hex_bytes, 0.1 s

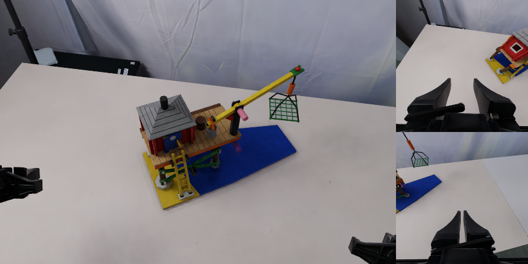R 327 517 165, 25 70 67, 94 0 -35, 5. L -345 517 296, 8 72 69, 100 -5 -6, 49. Camera 734, 0 79 61, 100 0 0

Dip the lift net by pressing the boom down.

800800800800800800F367EB7E27FC828800803804
